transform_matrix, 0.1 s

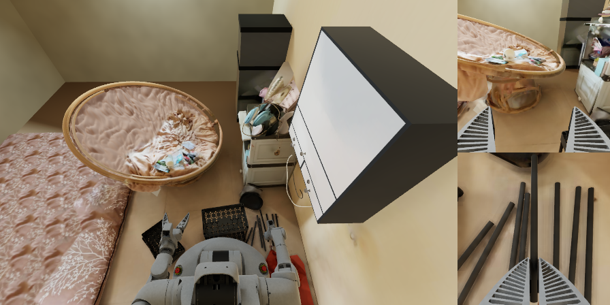R 442 -346 61, 30 3 -95, 14 -99 1, 11. L 402 253 551, 92 0 -39, 0 -100 0, 119. Camera -63 -28 1652, 65 -1 -76, -1 -100 1
right matrix: 0.944 0.139 0.300 0.442 0.135 -0.990 0.032 -0.346 0.302 0.010 -0.953 0.061; gripper: 0.011
left matrix: 0.390 0.002 0.921 0.402 0.003 -1.000 0.001 0.253 0.921 0.002 -0.390 0.551; gripper: 0.119

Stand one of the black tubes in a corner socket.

right matrix: 0.890 0.250 0.381 0.468 0.251 -0.967 0.048 -0.333 0.381 0.054 -0.923 0.117; gripper: 0.000
